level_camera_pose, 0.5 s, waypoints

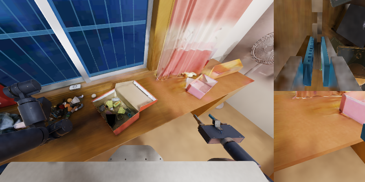R 423 524 229, -1 38 93, 100 -3 2, 91. L -621 648 272, 1 100 -1, -45 1 90, 8. Base. Camera 716, 1 77 64, 100 -1 0
R606631307499538593600497502091 L345662318501600499455501590008 B500500500

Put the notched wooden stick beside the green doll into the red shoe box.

L369648343505599511491490599000
